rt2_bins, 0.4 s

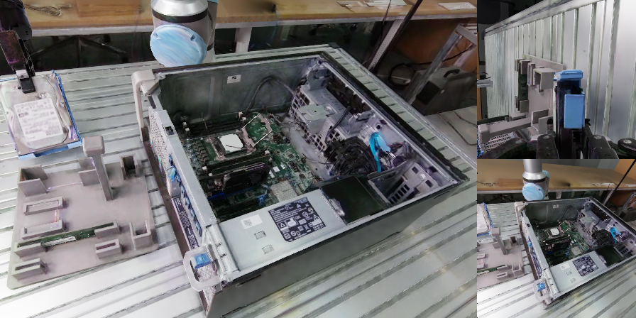R 144 -384 101, 83 8 -55, -54 -4 -84, 25. Camera 723 -266 494, -55 38 -74, 42 89 16

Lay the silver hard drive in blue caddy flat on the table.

0 128 128 123 128 129 127 255
